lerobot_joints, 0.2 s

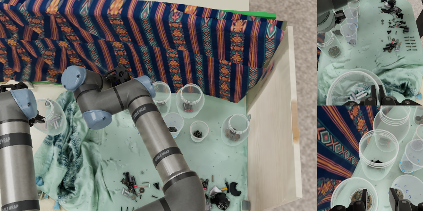R joints 119 -58 72 -103 -121 92, 617 108 204, 23 -47 -85, -89 -45 1, 36. L joints 107 -87 85 -78 -120 110, 447 358 364, 0 -52 -85, -100 0 0, 7. Camera 72 -32 1459, 38 3 -92, 8 -100 0
{"right_j1.pos": 118.5, "right_j2.pos": -58.3, "right_j3.pos": 72.1, "right_j4.pos": -102.5, "right_j5.pos": -121.2, "right_j6.pos": 91.8, "right_grip.pos": 41, "left_j1.pos": 107.2, "left_j2.pos": -87.3, "left_j3.pos": 85.0, "left_j4.pos": -77.5, "left_j5.pos": -119.9, "left_j6.pos": 109.7, "left_grip.pos": 8}

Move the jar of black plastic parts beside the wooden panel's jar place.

{"right_j1.pos": 116.1, "right_j2.pos": -59.3, "right_j3.pos": 73.6, "right_j4.pos": -101.9, "right_j5.pos": -121.1, "right_j6.pos": 93.8, "right_grip.pos": 41, "left_j1.pos": 107.2, "left_j2.pos": -87.3, "left_j3.pos": 85.0, "left_j4.pos": -77.5, "left_j5.pos": -119.9, "left_j6.pos": 109.7, "left_grip.pos": 0}
